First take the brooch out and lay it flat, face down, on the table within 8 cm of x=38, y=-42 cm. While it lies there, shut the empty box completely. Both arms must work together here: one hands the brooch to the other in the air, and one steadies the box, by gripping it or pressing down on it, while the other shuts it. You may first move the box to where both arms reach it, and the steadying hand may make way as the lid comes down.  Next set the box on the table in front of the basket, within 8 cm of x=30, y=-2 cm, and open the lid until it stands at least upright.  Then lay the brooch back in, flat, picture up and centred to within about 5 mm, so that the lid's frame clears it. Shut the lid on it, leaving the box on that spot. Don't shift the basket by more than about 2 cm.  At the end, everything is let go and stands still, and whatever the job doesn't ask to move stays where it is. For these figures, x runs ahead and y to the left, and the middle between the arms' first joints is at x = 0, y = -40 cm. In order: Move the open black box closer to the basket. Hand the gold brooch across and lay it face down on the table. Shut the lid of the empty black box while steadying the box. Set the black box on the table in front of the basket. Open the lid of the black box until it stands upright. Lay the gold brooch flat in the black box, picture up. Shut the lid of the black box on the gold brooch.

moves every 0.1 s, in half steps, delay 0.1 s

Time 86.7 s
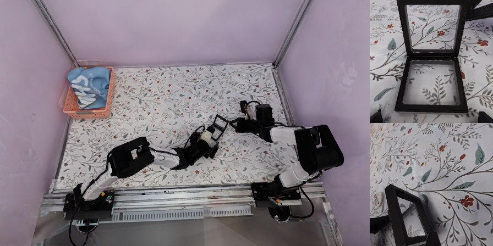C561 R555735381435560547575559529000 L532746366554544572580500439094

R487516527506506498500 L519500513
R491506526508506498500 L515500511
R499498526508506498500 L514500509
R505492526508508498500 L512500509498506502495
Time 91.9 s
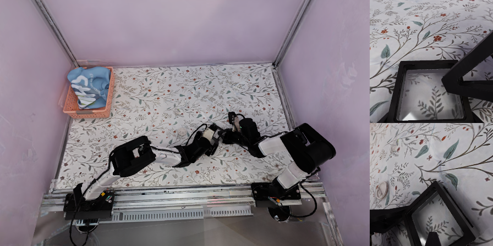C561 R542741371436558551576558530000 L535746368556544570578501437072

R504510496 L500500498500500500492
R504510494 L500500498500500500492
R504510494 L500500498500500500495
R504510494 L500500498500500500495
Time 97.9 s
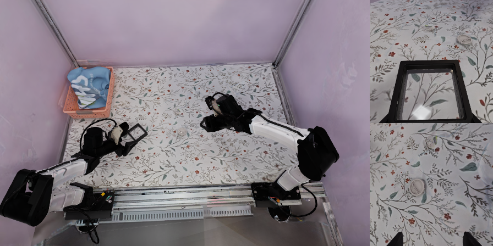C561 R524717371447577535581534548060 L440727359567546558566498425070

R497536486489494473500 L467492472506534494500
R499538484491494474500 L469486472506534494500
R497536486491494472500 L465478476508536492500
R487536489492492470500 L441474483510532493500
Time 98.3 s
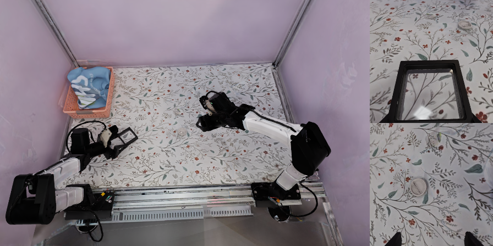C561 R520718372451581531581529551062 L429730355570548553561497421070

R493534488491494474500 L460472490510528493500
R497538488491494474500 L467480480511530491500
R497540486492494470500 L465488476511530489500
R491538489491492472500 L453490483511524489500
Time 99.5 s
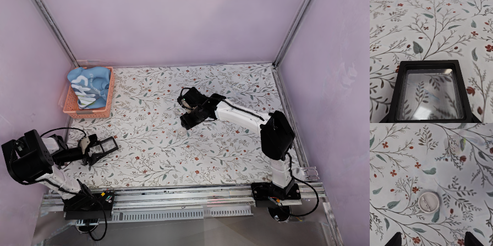C561 R503723376465591523577513562062 L406741350576550542550497413070

R501542484492492468500 L505494514515500487500
R507542480494494470500 L507492510511500487500
R513542477491494472500 L510488509511500485500
R515538479491496472500 L510486509509500484500
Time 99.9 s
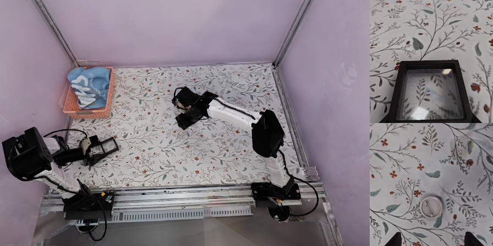C561 R500725376471593521575509565062 L406744351576550542549499413070

R509534484493494474500 L510486509509500484500
R509538482493494474500 L510486509509500484500
R513540479493494472500 L510486509509498484500
R513540479493496472500 L510486507509498484500
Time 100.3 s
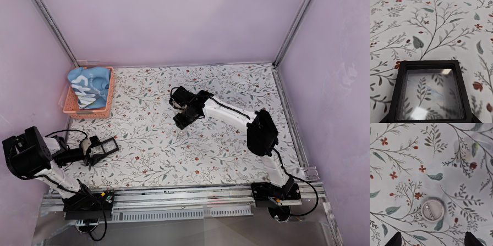C561 R497726377473594520574506567062 L406745351576549542549500413070

R517534481493498476500 L510484507507498484500
R523532479493498478500 L510484507505500484500
R527530479493500480500 L508484506505500484500
R525528479495500482500 L508484506505500484500
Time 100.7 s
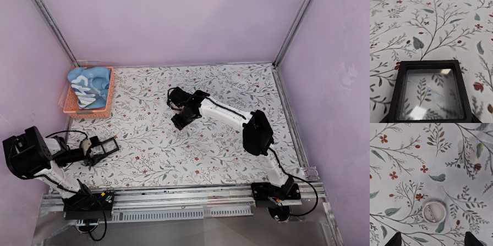C561 R496727377476595519573505568062 L406745351576549543549501413070

R523526481495500482500 L508482506505498486500
R523526483495500482500 L506482508505498488500
R521526483495500484500 L504482508505498490500
R515520487497500488500 L502486506504500492500
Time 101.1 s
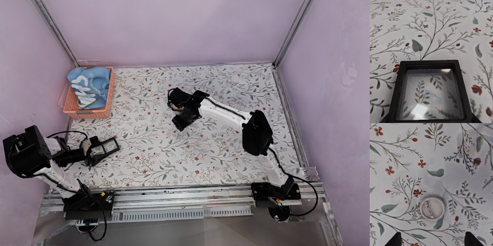C561 R498729376480596518573502568062 L407744351578546543549500413070

R508510492498500494500 L502490504502500494500
R504502496 L500494504
L498496504
L496500504
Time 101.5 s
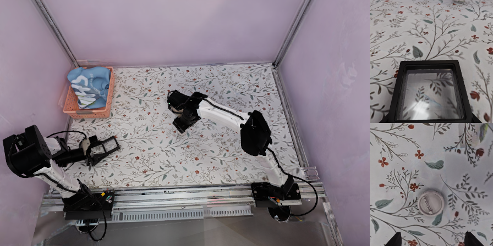C561 R499730375484597517573500569062 L408743352579542544549499413070

L496500502
hold
hold
hold
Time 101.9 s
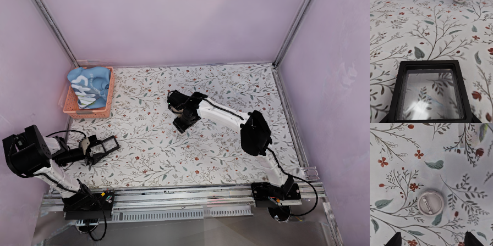C561 R499730375484597517573500569062 L407743352579542544549499413070

hold
R492526504 L500510500
R486548505 L500518500
R484550505 L500518500
R486558503 L498518502
R490554501 L498516502
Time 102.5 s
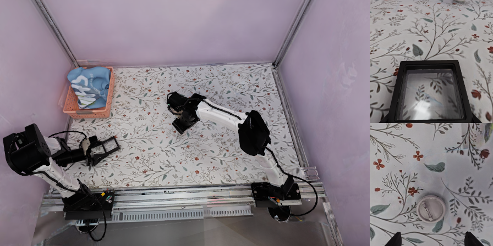C561 R498735375485597517573500569062 L407744352580542543549497413070

R490548501 L498516502
R490534503 L498512502
R490522503 L498508500502500504515
R490514501 L498508500502500504515
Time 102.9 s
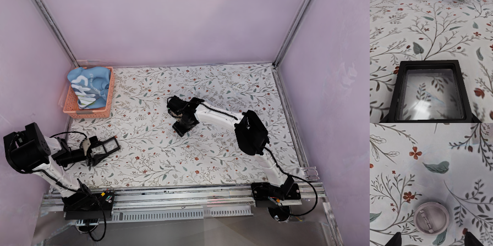C561 R498741375485597516572500569062 L407745352580542544549498413071

R492510502 L500506500502500504511
R494510500 L500506498
R496510500 L500506498
R496510498 L502506494
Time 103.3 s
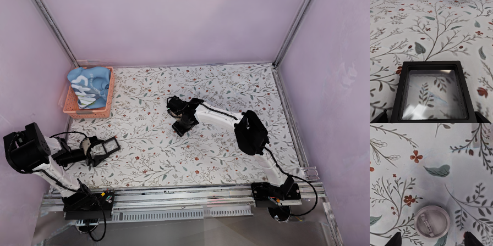C561 R498741375484597517572500569062 L407746353579542544549500413084

R498516498 L506496494502498492500
R500520498 L508488494505496484500
R500518500 L508486496505496482500
R500514500 L508480500509498480500
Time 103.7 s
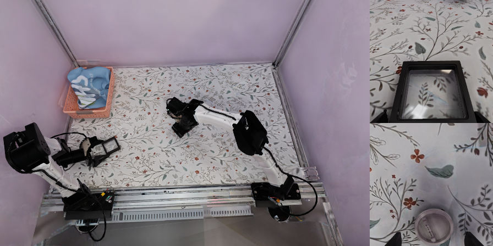C561 R497743375484597517572500569062 L407746353580540545550500413084

R498510502 L510476501513498479500
R500508502 L510472503513498477500
R498510502 L508476502511498481500
R500512500 L506480502507498484500
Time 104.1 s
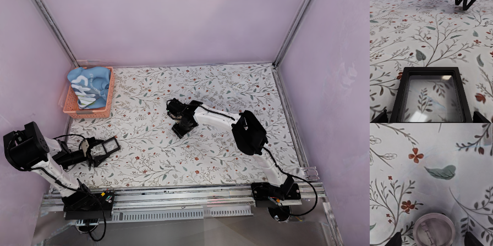C561 R497745375484597517572500569062 L408744353582532548550500414084

R500508500 L504482502505498490500
R500506500 L502486502502498492500
R500500500 L502488502502498492500
L502488500500498492500
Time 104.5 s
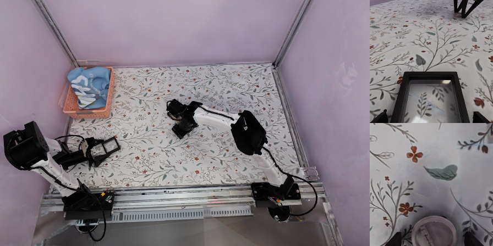C561 R497746375484597517572500569062 L408743353583529549551500414084

L502490500
L502494500
hold
hold
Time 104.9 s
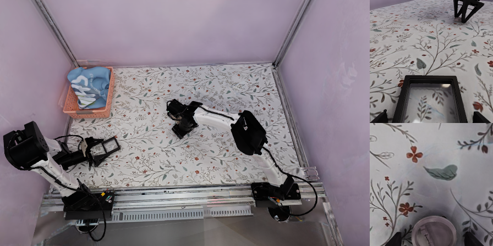C561 R497746375484597517572500569062 L409742353583526549551499414084

hold
hold
hold
R500500500500500500495 L500500500500500502495
R500500500500500500495 L500500500500500502495
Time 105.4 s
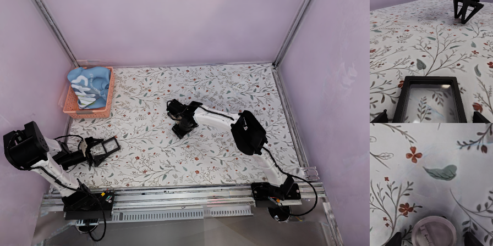C561 R497746375484597517573500569061 L409742353583526549551499414083

R500500500500500500492 L500500500500500502492
R502500498500500500492 L500500500500502502492
R502500498500500500492 L500500500500502502492
R502500498498500498492 L498500500500500502492
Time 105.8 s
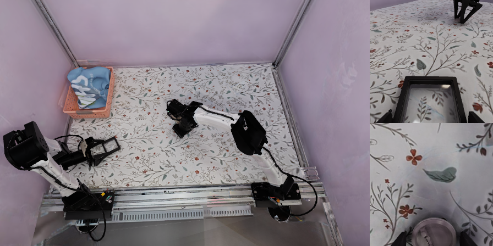C561 R497746375484597518573500569051 L409742353583526549551499414073

R502500496498500498492 L498502502502500502492
R502500496498500498492 L498502502502500502492
R502500496498500498492 L498502502502500502495
R502500496498500498492 L498502502502500502495
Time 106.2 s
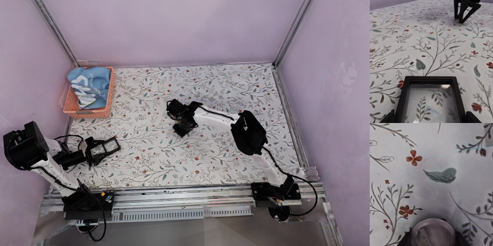C561 R497746376483597518573500568042 L409742353583526549551498414069

R502500496498500498495 L498502502502500502506
R502500498500500500495
R508470492500500500506 L498490500
R515442487 L500480500
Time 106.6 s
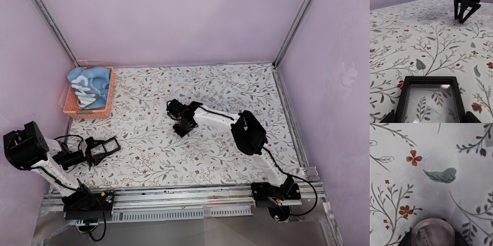C561 R497746376483597518573500568042 L409742353583526549551498414069

R517440487 L500480500
R519412485 L502474496
R515388489506500506500 L504472492494500498500
R508392492508500508500 L504478492492500496500
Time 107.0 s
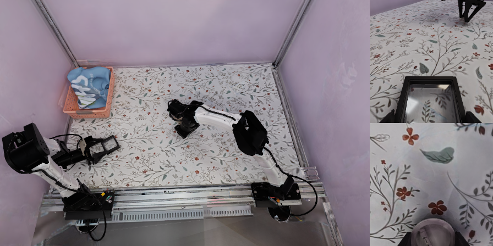C561 R501744373488598514573499568042 L408739353582526550551503414069

R502390496513500517500 L507464490492500498500
R500398498519500521500 L509454486490500499500
R498408500516502529500 L511454487485500509500
R494414506514504537500 L511464487479500519500
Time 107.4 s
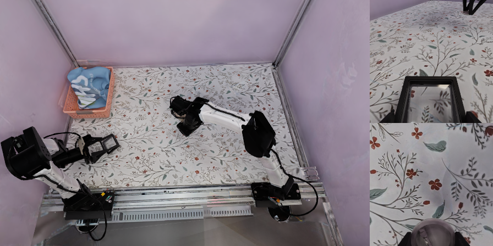C561 R503734370486598516573499569042 L408733353582527551552504415069

R481424515505508550500 L513488487466500528500
R477434521499510558500 L515508489458498536500
R475438525493512564500 L510520493452496540500
R472436531490512568500 L504522500452492544500
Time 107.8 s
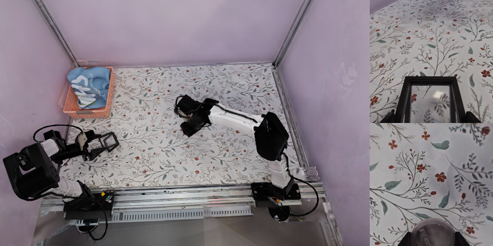C561 R504729368472595515574511566042 L410727353577542547549508413069

R466428528490512570500 L497522510453490548500
R463424524490510572500 L491516518457488552500
R463418522490510572500 L491510520461488554500
R465416524490508574500 L491504516461486554500
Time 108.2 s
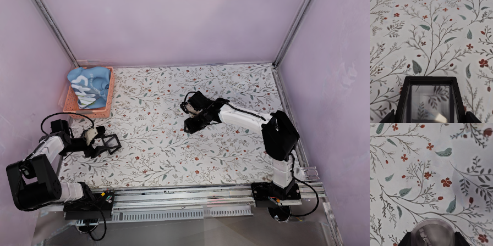C561 R504727369452587509574535557042 L413729354566566537547502412069

R467414524490508574500 L491502512463486556500
R467412526490508574500 L491498510463486556500
R467408524492508574500 L489502509465486558500
R467406524492508574500 L490506507463486558500
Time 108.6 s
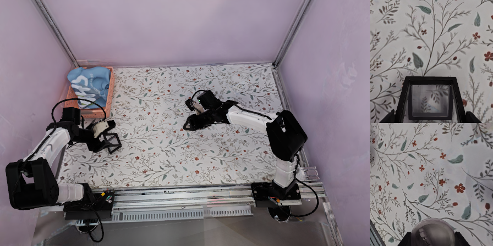C561 R503725370433574505567558546042 L416727356548584526546501411069

R471400524494508574500 L490514505463486560500
R475396525496508576500 L488512505465486560500
R479390525496508576500 L488512507469486560500
R481384523498508576500 L488510507471486563500
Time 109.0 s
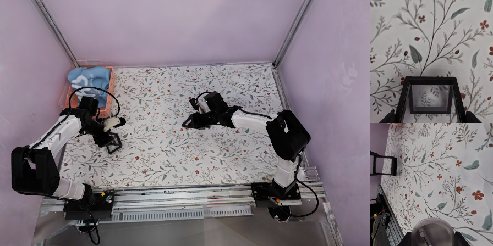C561 R501723371417556504554578533042 L418727358526596511546498411069

R483378523498508576500 L488510507471488563500
R485378521500508574500 L488510507471490563500
R489386517500508570500 L486510505473490561500
R493398518501506564500 L486508503475492557500
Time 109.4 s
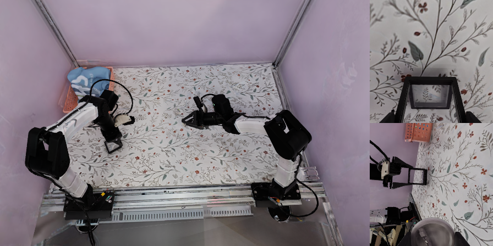C561 R499716373405532507532592521042 L421729361501600498548497412069

R499416516501506556500 L484504497479492549500
R503426514501504550500 L482502497482494545500
R507426512504506546500 L482502497484496543500
R507424512504506546500 L486502499484496543500
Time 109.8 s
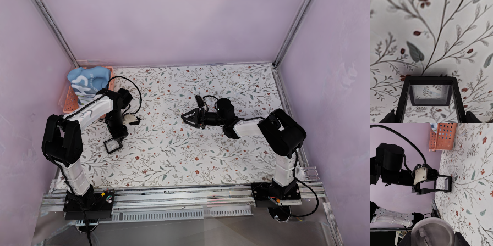C561 R498711374401512510513598513042 L423731362484598487550497413069

R509432511506506540500 L486502499486498539500
R509442511508506530500 L482500495490498532500
R512450509511504523500 L478498493493498524500
R512454509513506517500 L478498493495500518500
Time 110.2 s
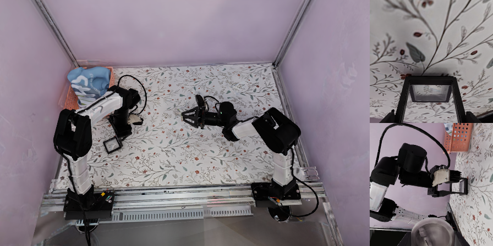C561 R497707374401500510501600509042 L424731363473594481551498414069

R512462509513506515500 L480496495497500516500
R512468509513506511500 L482496497497502514500
R510472509514504509500 L482496499497502514500
R508478508510504507500 L486498499497502512500
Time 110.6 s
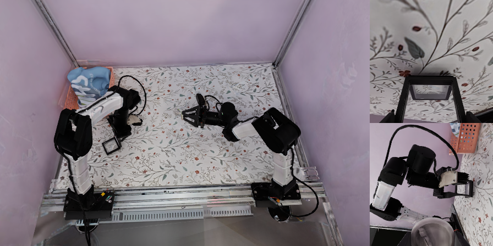C561 R498704374401496511497599510042 L423731362470593480552498414069

R506484506508502504500 L492498502500502508500
R504490502506502502500 L496498500
R500494500
hold
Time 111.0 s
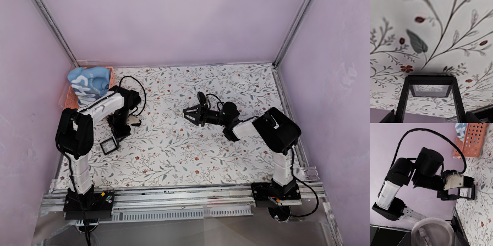C561 R499702375401493512494599514042 L421731362466592479551500414069

hold
hold
hold
L502500500500500500519
L502498500500500500519
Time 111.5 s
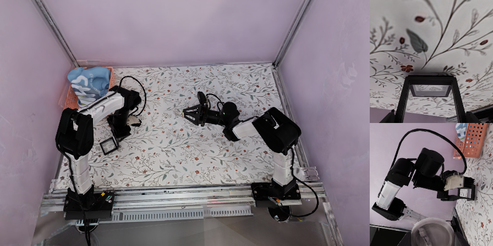C561 R499702375401493512494599514042 L421731362465592480551500414072

L502498500500500500514
hold
hold
hold
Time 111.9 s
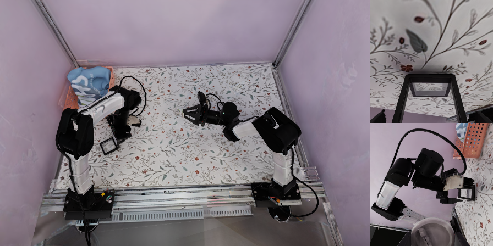C561 R499702375401493512495599515042 L421731362465592480551500414087

L498476494504498492500
L497450486509498484500
R500496500 L497426478513500479500
R500496500 L496410470513500473500
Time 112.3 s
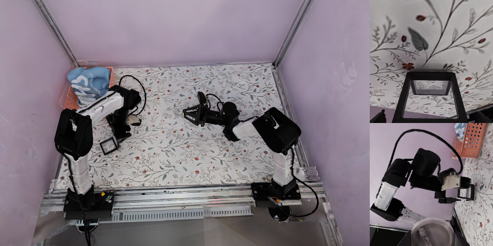C561 R499703375401493513495599514042 L422728362467593482551502414087

R500494498 L501422472514500465500
R500494498 L509444478512502459500
R500496500 L525466487512504455500
L540474496517506449500
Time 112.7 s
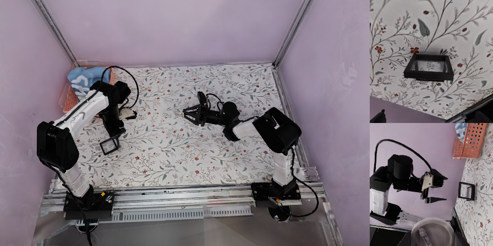C561 R499702375401493513495599515042 L422714360481598493552504415087

L556480507521506445500
L565482515525504443500
L573484520529504441496
L579486524531504442500
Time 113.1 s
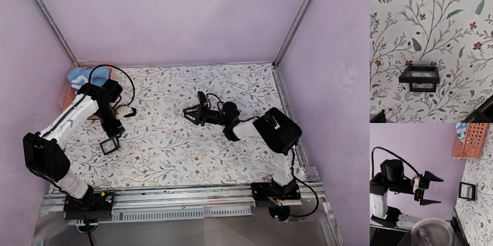C561 R499702375401493513495599515042 L427709359502600502552501415087

L581486526531504440495
L584480532533504438500
L588478535533504436500
L590474537535502436500
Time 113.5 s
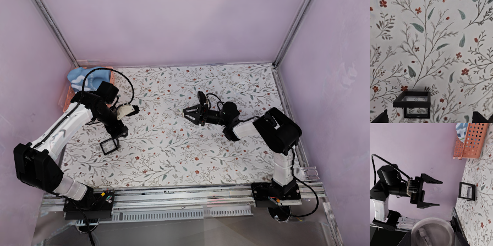C561 R499702375401493513495599515042 L436708360525596514551499414082

L592472539535502436495
L594468541537502436495
L596464543540504434495
L598460543540504434500
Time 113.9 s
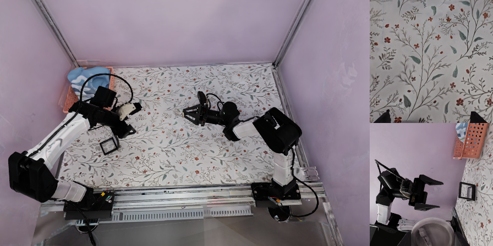C561 R499702375401493513495599515042 L445708363545585526553498415078

L598456545542504432500
L598450545544504432500
L594444541544504432495
L590436537546506432495
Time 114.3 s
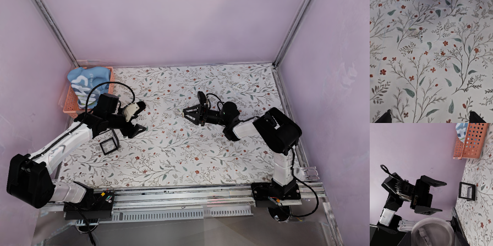C561 R499702375401493513495599515042 L455708366563569536553495415076

L586428533548508432495
L583428528548512434500
L581432524545524438500
L577440522545534444500
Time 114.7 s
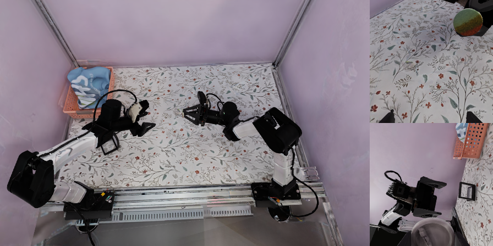C561 R499702375401493513495599515042 L466706370577546544552495414071

L573446514545542448500
L568448504547546452500
L546448494540536462500
L541448490540534464495
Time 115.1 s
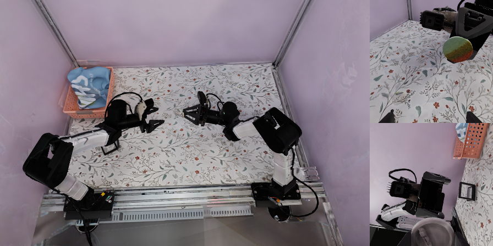C561 R499702375401493513495599515042 L476706374589526536538496408071

L537442490542532466495
L536452492540532466500
L528456493533526474500
L524446493533524474500
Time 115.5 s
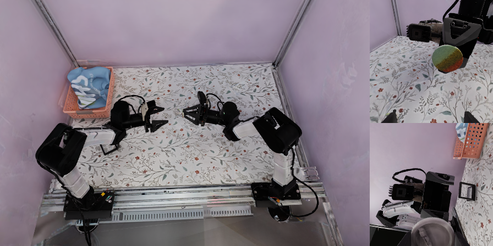C561 R499702375401493513495599515042 L481707375595514527528500404066

L522440491533522474500
L524446491533522476500
L523460489529522478500
L523462489529522478500
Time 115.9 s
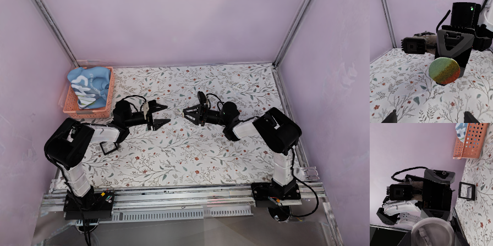C561 R499702375401493513495599515042 L484705376598505521521505402066

L519460489527520479500
L511462487525516483500
L505462484521512487500
L503464484521510489500
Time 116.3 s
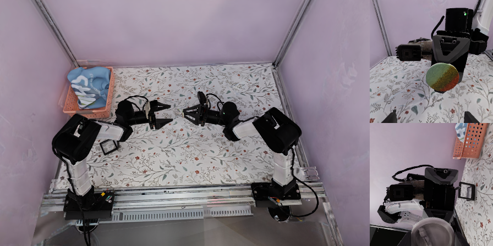C561 R499702375401493513495599515042 L486704376599500516516508402066

L501468486519508491500
L501470488517508491500
L501474490515506491500
L500478494512504493500
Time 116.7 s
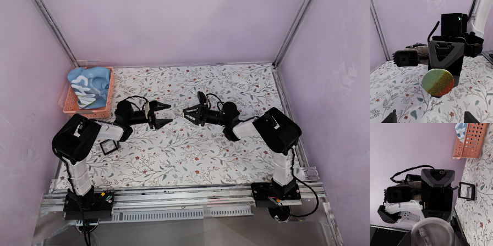C561 R499702375401493513495599515042 L487702375599497513513512402066

L500486498508502494500
L500494500
hold
L500504502
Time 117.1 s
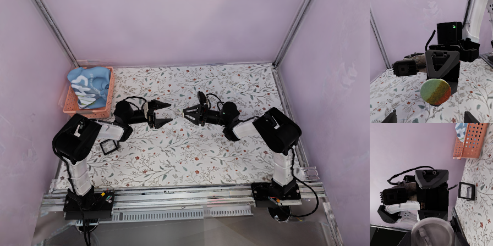C561 R499702375401493513495599515042 L487699374599493511512517402066

L500504502
L500506502
L500504502
L500504502
L500504502
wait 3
L518506501
L534510500
L544512500
L540510504
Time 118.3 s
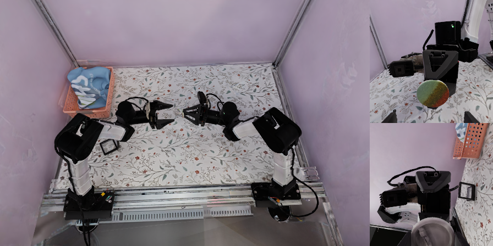C561 R499702375401493513495599515042 L490700373599493509510516402066

L528506507
L519502513500494500500
L517500513502494500500
L519498513
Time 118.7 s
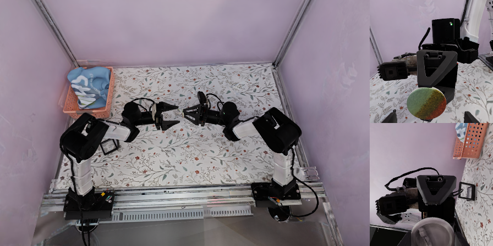C561 R499702375401493513495599515042 L495702373599494509509515402066

L517500511
L516500509
L516502509
L511500511
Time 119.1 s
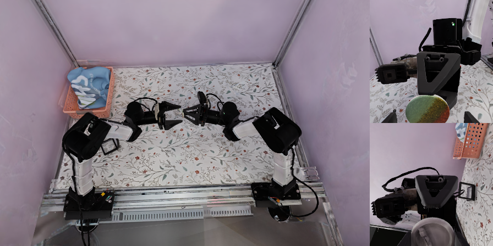C561 R499702375401493513495599515042 L497702373599493509510515402066

L508500508
L502498508
L500500508
L502500506
